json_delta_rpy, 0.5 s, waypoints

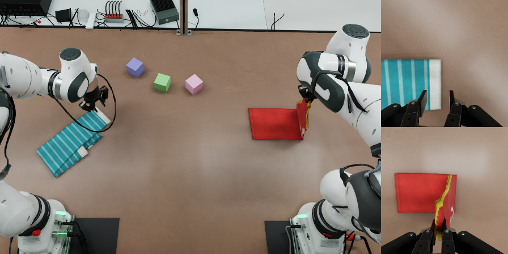R 413 -484 243, 0 -5 -100, 3 -100 5, 12. L 470 380 63, 0 0 -100, 72 -70 0, 39. Camera -147 -15 1145, 44 -1 -90, 1 -100 2

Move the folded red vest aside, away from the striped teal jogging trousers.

{"right": {"position": {"x": 24.6, "y": 135.1, "z": -146.9}, "rotation": {"roll": 2.8, "pitch": -0.2, "yaw": -0.8}, "grip": 0.00}, "left": {"position": {"x": 0.0, "y": -0.1, "z": 0.0}, "rotation": {"roll": -0.1, "pitch": 0.0, "yaw": 0.0}, "grip": 0.45}}
